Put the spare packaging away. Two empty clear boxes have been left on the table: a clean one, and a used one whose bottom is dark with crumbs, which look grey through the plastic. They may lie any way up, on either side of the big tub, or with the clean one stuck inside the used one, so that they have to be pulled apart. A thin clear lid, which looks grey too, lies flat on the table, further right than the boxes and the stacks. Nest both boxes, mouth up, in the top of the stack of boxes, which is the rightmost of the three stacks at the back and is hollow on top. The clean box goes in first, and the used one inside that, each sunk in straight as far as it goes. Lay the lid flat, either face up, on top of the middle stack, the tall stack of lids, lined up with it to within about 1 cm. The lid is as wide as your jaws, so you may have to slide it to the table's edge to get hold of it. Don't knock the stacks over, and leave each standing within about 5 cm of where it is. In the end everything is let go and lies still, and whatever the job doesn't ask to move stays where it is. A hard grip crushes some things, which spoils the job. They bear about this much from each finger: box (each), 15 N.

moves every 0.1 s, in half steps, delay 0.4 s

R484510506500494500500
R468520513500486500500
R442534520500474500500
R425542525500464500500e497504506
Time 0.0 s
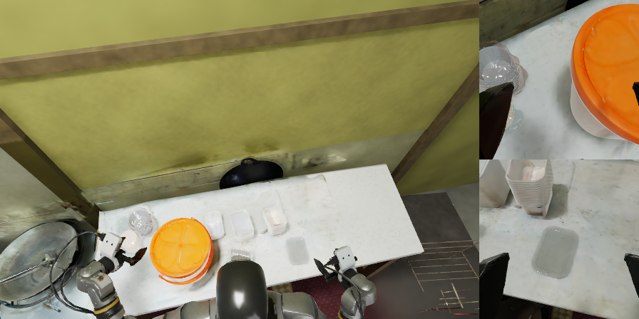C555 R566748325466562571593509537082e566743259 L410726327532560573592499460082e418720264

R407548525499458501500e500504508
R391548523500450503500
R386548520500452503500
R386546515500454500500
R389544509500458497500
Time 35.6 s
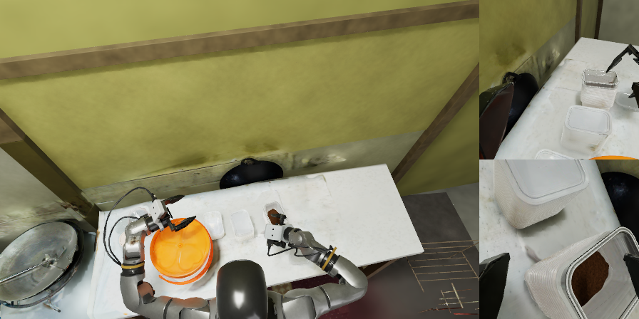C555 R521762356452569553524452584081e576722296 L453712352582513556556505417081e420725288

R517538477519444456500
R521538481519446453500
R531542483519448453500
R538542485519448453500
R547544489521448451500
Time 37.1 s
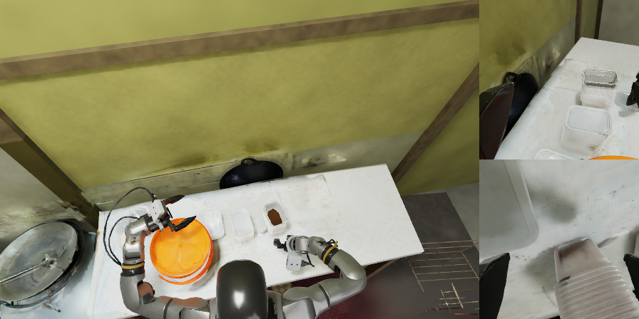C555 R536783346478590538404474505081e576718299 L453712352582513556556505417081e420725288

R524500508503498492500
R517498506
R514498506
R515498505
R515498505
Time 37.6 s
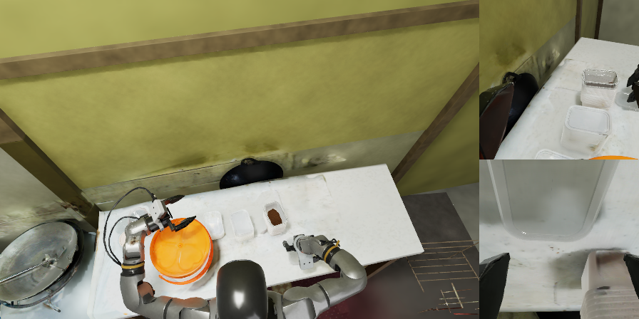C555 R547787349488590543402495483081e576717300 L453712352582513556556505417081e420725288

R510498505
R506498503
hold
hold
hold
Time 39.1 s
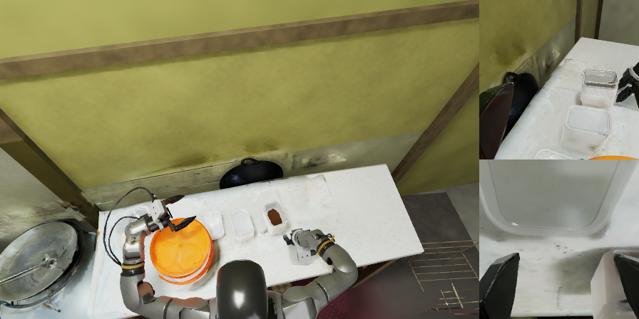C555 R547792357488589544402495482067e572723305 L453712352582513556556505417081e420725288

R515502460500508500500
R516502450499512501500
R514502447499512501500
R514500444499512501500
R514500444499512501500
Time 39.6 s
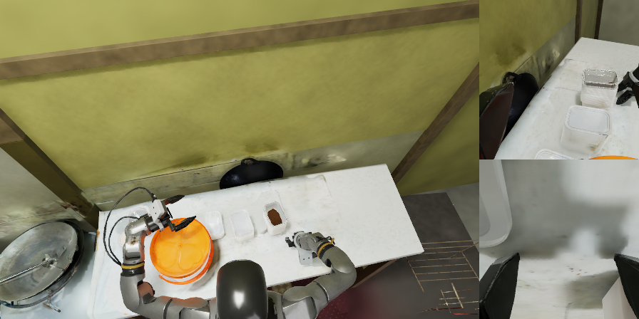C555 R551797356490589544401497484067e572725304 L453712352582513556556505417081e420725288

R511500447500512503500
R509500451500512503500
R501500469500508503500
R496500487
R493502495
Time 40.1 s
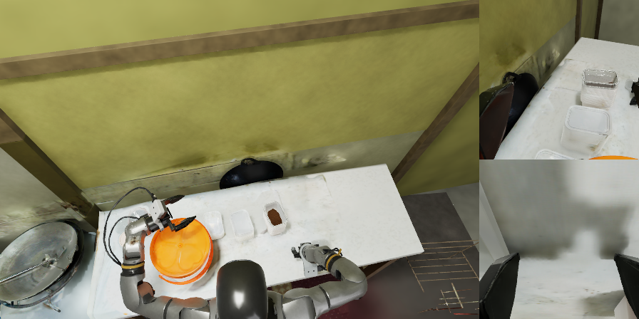C555 R556797345495589545400498493067e576721296 L453712352582513556556505417081e420725288

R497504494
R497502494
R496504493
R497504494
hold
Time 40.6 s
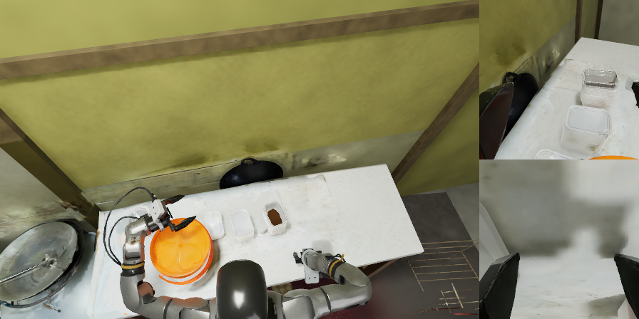C555 R557797340497589545400497498067e578719293 L453712352582513556556505417081e420725288

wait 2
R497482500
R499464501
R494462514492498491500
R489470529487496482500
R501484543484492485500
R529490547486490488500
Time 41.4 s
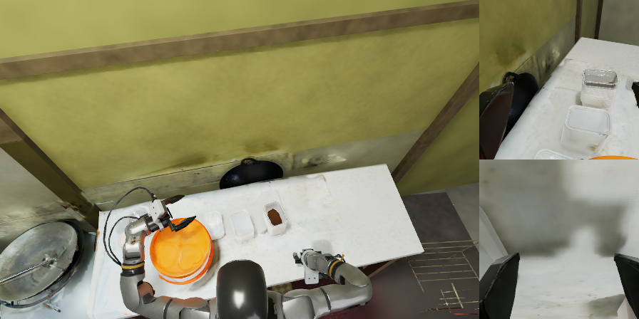C555 R557796339496589545400497498067e578719293 L453712352582513556556505417081e420725288

R552496542492490494500
R561500534496490498500
R564500523500490503500
R563496518503488506500
R561486501505488506500
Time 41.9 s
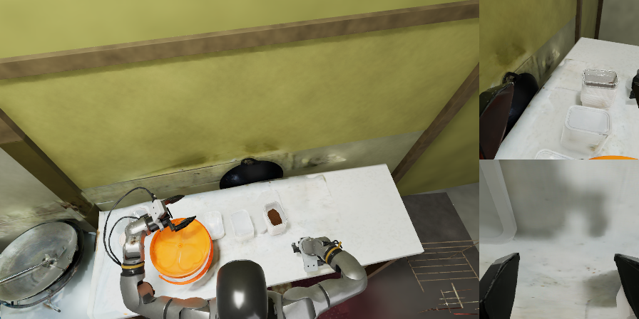C555 R556790347501592539400503494067e576718299 L453712352582513556556505417081e420725288

R564478490510490505500
R553474481510490505500
R539474483511490506500
R522482491508492503500
R510490499506496500500
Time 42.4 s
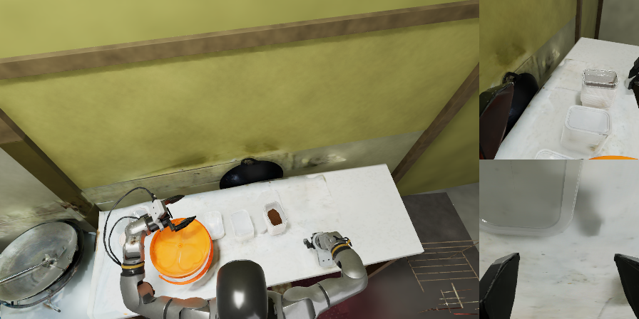C555 R567790351493592538401499486067e576716299 L453712352582513556556505417081e420725288

R506494503
R508496500
R511496501
R511496501
R508498500
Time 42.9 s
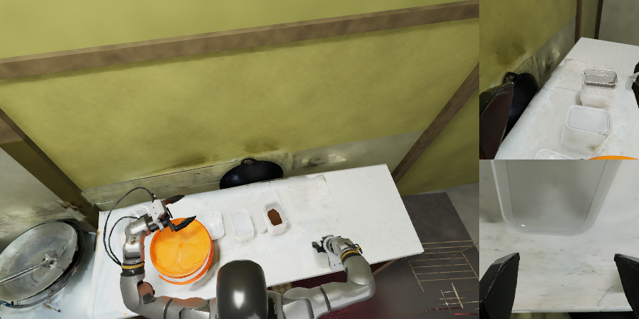C555 R573786348487589543402495481067e578712294 L453712352582513556556505417081e420725288

R506498500
R504498502
hold
hold
hold
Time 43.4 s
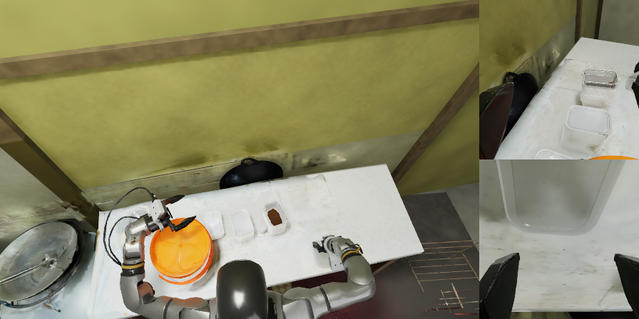C555 R574786348488589543402496481067e578711294 L453712352582513556556505417081e420725288

hold
R496514517500500500488
R494528532500498500488
R494546541499498499493
R498552540
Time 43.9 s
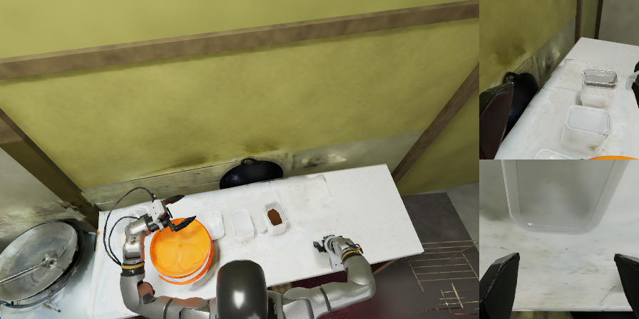C555 R575786348488589543402496481067e578712294 L453712352582513556556505417081e420725288

R503548524
R507540510
R510522496500502500500
R506512486500504500500
R509504481500512500500e507484493
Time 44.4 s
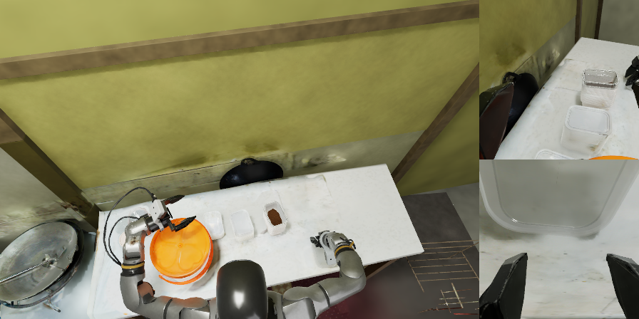C555 R572792355487589543402496479056e575719300 L453712352582513556556505417081e420725288

R511502479499520501500e507482493
R511504476500526503500
R512506475500528503500
R512502475500530503500
R510500478500530503500
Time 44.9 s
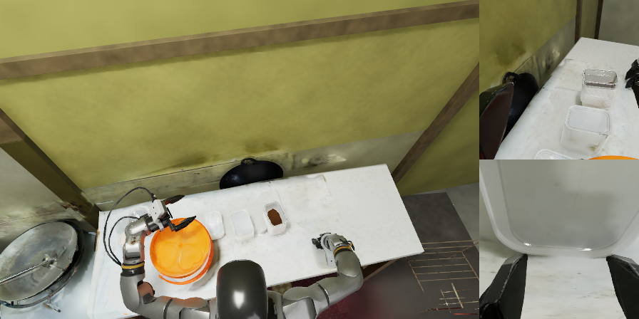C555 R575797354490589544401497484056e575721300 L453712352582513556556505417081e420725288

R510500478500530503500
R507500478500530503500
R507500478500532503500
R507500475500532503500
R504500478501530501500
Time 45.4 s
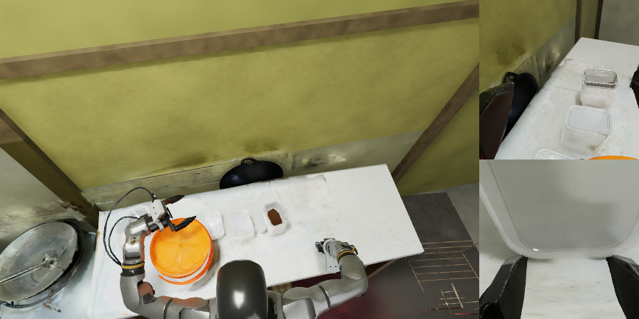C555 R579797349500590544400497504056e576719297 L453712352582513556556505417081e420725288

R504500478501528501500
R499500487501518501500
R497500494500508503500
hold
hold
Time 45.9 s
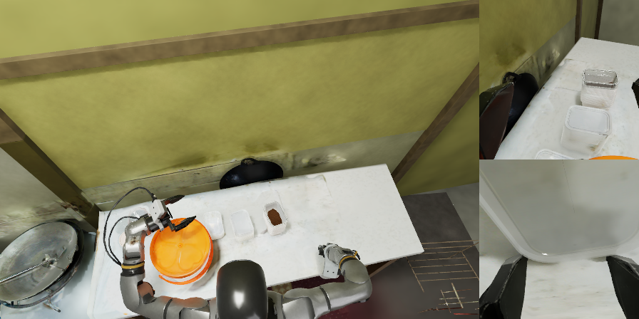C555 R583797344510590543404498526056e578717294 L453712352582513556556505417081e420725288

hold
R500482503
R501464507500502503500
R504466516501502516500
R505480520503502527500
R514490525506504533500
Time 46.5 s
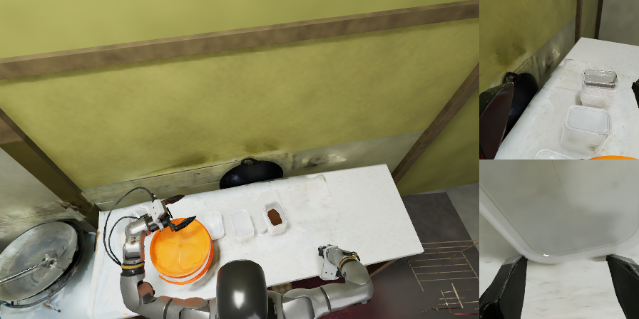C555 R583797343511590543405497531056e578717293 L453712352582513556556505417081e420725288

R517494525507504534500
R522494521513506535500
R526492511515508535500
R527490494521510535500
R526490481525512537500
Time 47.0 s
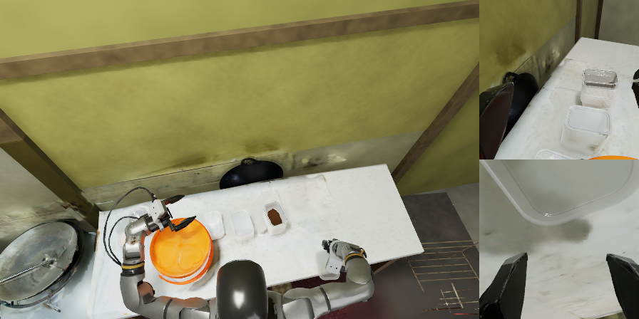C555 R584791347499589545407482533056e578715294 L453712352582513556556505417081e420725288

R526488460531516540500
R519482453536520543500
R516480431535522541500
R518476424535524538500
R511482406529528538500
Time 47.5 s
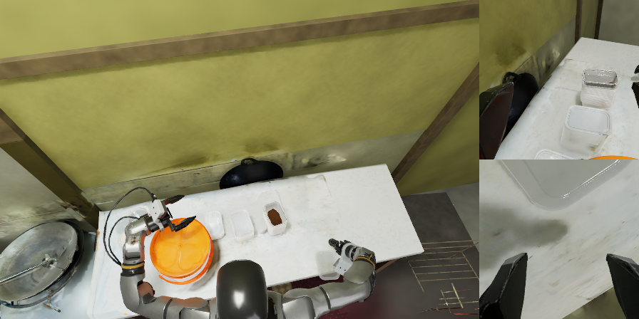C555 R588789348481581556417457535056e577719295 L453712352582513556556505417081e420725288

R505492393524530541500
R477510391519532548500
R457526399517534555500
R445530428516532553500
R446530452515528549500
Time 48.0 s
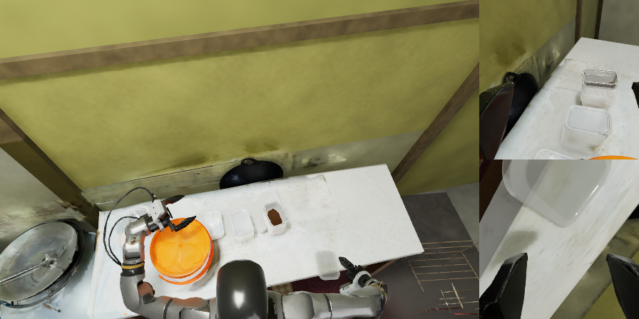C555 R592787328471557577445424536056e579723282 L453712352582513556556505417081e420725288

R463518471511522536500
R477514478507518529500
R492506483501510516500
R498506483497504508500
R499504484e496502487
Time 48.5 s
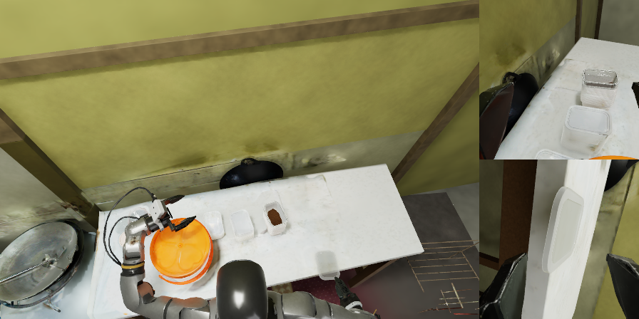C555 R582790313472534590486406531056e577732272 L453712352582513556556505417081e420725288

R499506484e496502487
R496508484
R498510486
R498510486
R496506490
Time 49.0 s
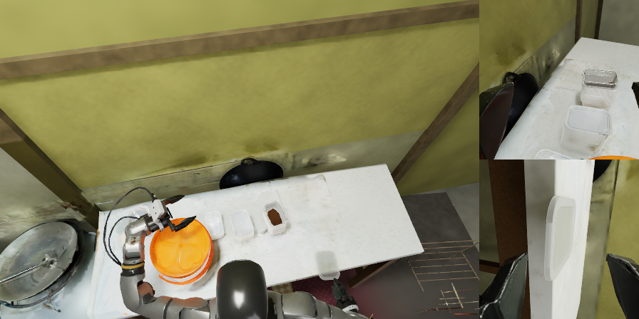C555 R581790313475527593496404527056e575736270 L453712352582513556556505417081e420725288

R497500494
hold
hold
hold
R498506513500500497464
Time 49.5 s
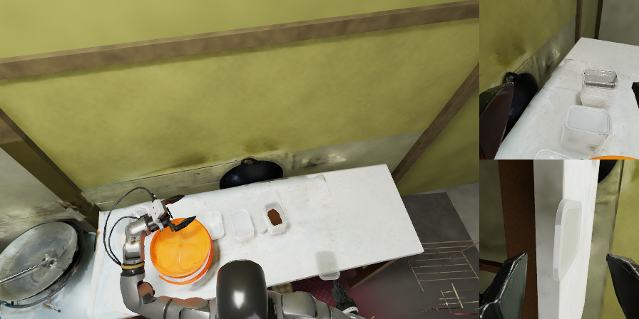C555 R581792311475529592497404529056e574736269 L453712352582513556556505417081e420725288

R493514525500500500464
R487516536500500500478
R487518536500502500495
R487514531
R491508532
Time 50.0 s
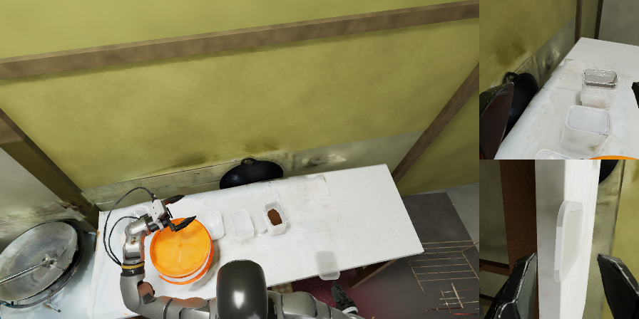C555 R580792312475529592496405530034e574736269 L453712352582513556556505417081e420725288

R493506520
R497502511
R498500507
R498498504
R498498504
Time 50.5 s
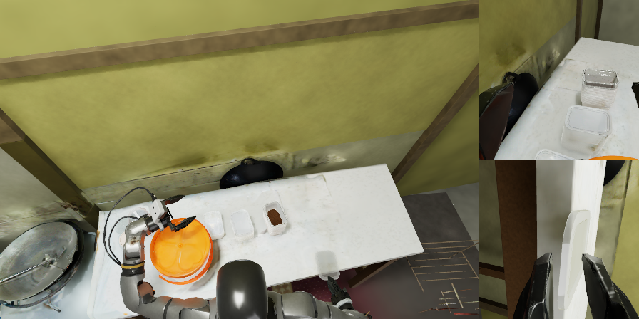C555 R578795318474531592495405530021e574738272 L453712352582513556556505417081e420725288

R498498504
hold
hold
R500500500501500501492
R500500500501500501492
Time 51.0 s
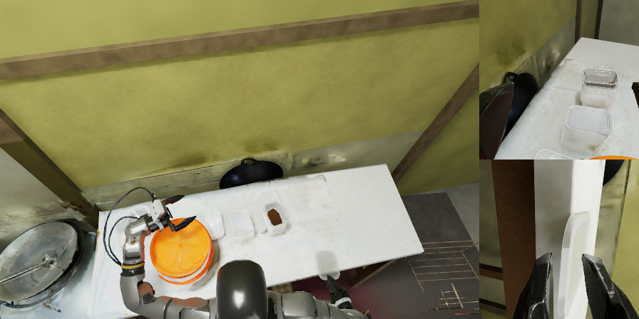C555 R578795319475530592496405530021e573738272 L453712352582513556556505417081e420725288

R500500500499498501488
R499502499499498501490
R499502499499498501493
R500504497497500500493
R497506494497500500495
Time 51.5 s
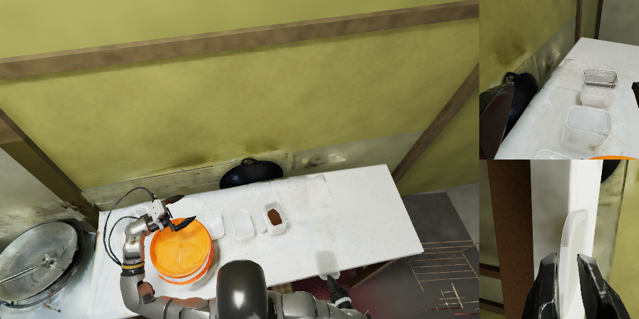C555 R578795319476529593497404529011e573739273 L453712352582513556556505417081e420725288

R499504496497500500495
R502504496
R501504499
R501504499
R501502499
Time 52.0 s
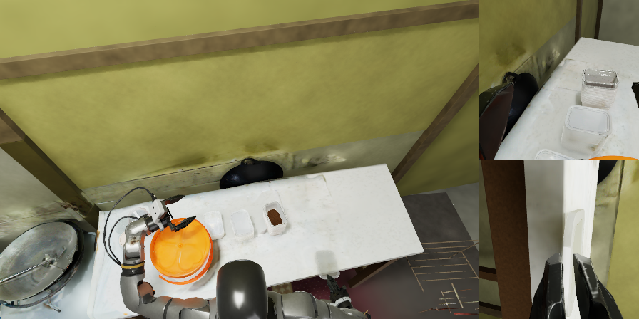C555 R578794320475527593498404528008e573739273 L453712352582513556556505417081e420725288

R501502499
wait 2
R501494499
R501486499
R499470499
R497458503
R483434511514496503493
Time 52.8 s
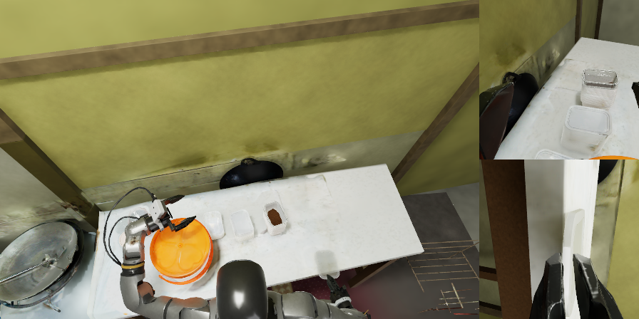C555 R578794320475528593498404528008e573738272 L453712352582513556556505417081e420725288

R466416523527492508494
R441410530535486512495
R423408537540484515500
R406408542543482515500
R396410540542482516500e502482490
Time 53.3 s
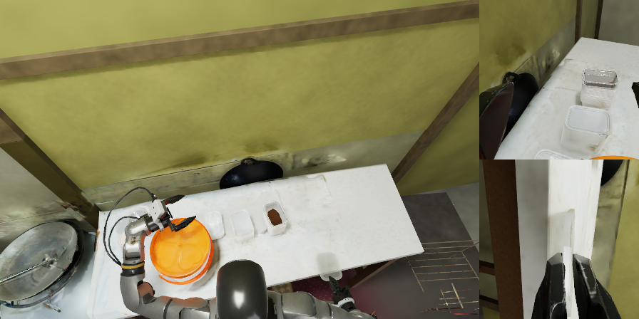C555 R578789317474532591494405532005e577729270 L453712352582513556556505417081e420725288

R383410541542480516496e501490489
R377406547542480516496
R369408552539480516496
R365412550535480514496
R364426553528482513496
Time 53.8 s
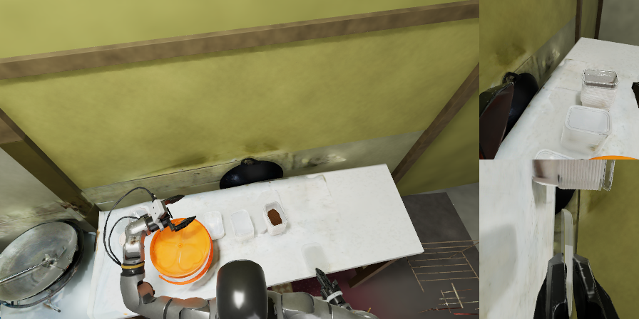C555 R561774322462512592499401513005e579722269 L453712352582513556556505417081e420725288

R369438555524484511496
R374458552514488509496
R379470551508488506496
R382482551503490503496
R381488554500492503496
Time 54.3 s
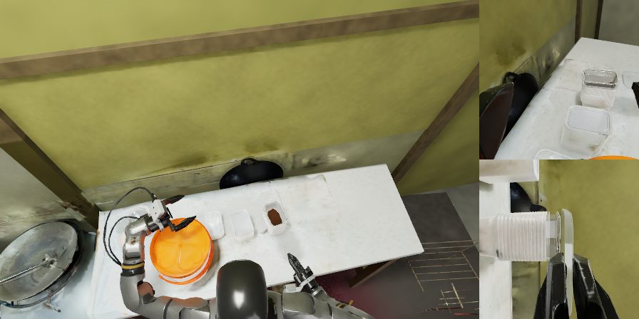C555 R534761332450494587505400496004e578727269 L453712352582513556556505417081e420725288

R393496546496498501496e435578538
R407502541494502500496e430566534
R435498527497508500497
R457492521500512500497
R477482510506508503497
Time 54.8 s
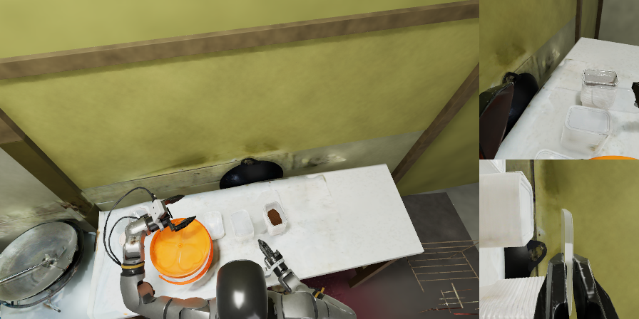C555 R508761345445497584506400500004e569744277 L453712352582513556556505417081e420725288

R485468508511502506497
R491462508514500506497
R490460507515498508497
R490458507514498509497
R488458505514498509496
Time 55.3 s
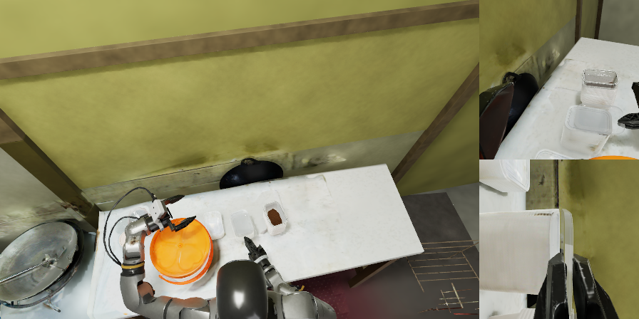C555 R497767349451508587501400510004e559753280 L453712352582513556556505417081e420725288

R491466505511498509497
R496478504508500506497
R500488503
R501496501
hold
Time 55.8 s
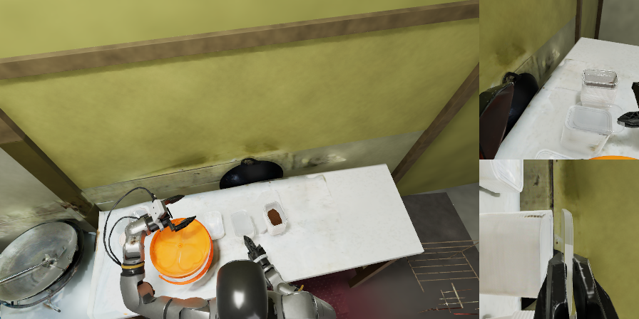C555 R497765349451505587502400507004e559753280 L453712352582513556556505417081e420725288

hold
hold
R500516500
R500534500500502500497
R500544500
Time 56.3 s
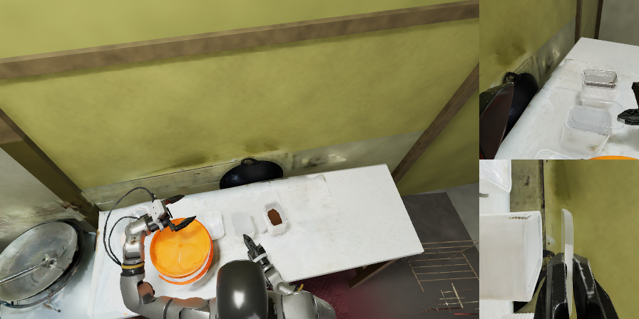C555 R497763350450501587504400504004e558754280 L453712352582513556556505417081e420725288

R497544497
R499530496
R499518496
R497508497
R497508497
R499506496
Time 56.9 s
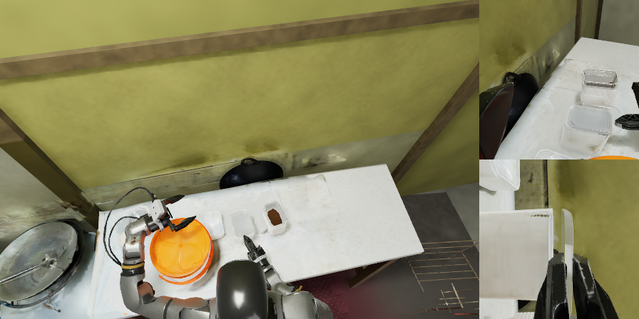C555 R497768350452500588504400502004e556755280 L453712352582513556556505417081e420725288

R499506496
R499504499
hold
hold
hold
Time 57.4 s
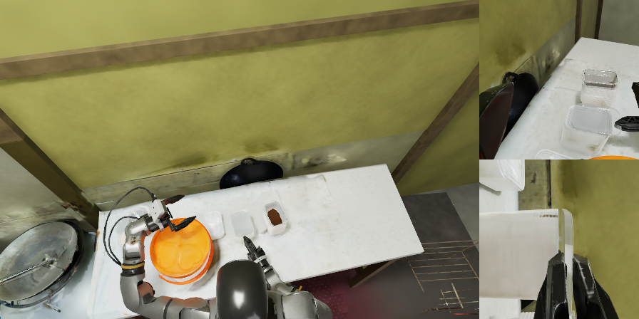C555 R497769350452500588504400502004e556755280 L453712352582513556556505417081e420725288

R500500500500500500521
R500500500500500500521
R505500485500500500515
R510500466
R520500471
R528500486
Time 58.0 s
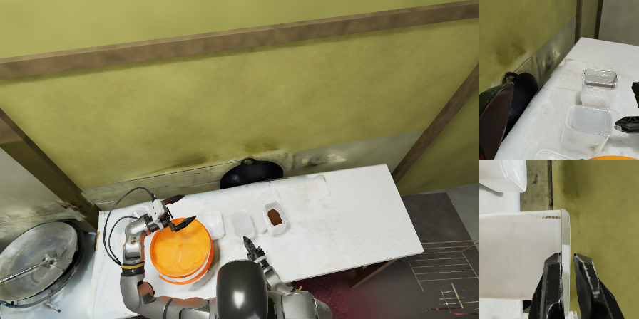C555 R497769350451501587504400503015e556755280 L453712352582513556556505417081e420725288

R520500498
R511500501
R504500502
R503500500
R504500502
